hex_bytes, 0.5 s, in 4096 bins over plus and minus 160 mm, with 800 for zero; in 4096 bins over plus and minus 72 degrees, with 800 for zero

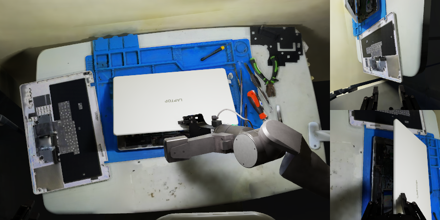R 45 1041 229, -53 80 28, -8 -37 92, 34. L -312 1064 43, 20 54 81, 4 83 -56, 39. Camera 1147, 0 97 26, 100 0 0

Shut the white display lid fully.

6A7620A518948028528D88008008008008008006F1
